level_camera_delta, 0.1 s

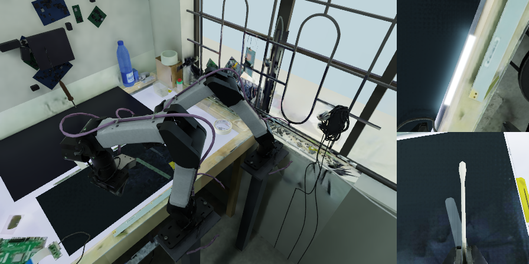R -203 799 789, -31 82 49, 82 -4 57, 3. L -261 699 471, 1 100 -1, 90 -1 -43, 39. Camera 856, 0 69 73, 100 0 0

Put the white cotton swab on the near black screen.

R479515477496493502497 L500500500500500500499
